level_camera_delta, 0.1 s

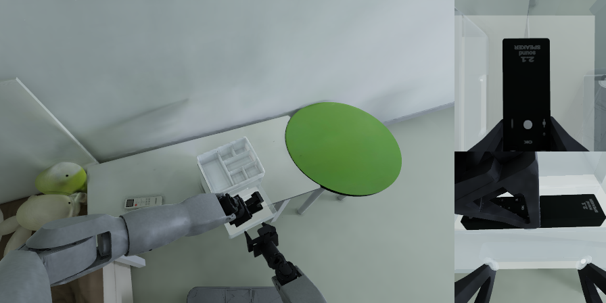R 112 914 217, -39 43 81, 91 3 42, 74. L 74 907 278, 36 91 19, 44 1 -90, 40. Base. Camera 998, 0 85 53, 100 -1 0

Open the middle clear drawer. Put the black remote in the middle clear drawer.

R500500500500500500498 L500500500500500500513 B500500500
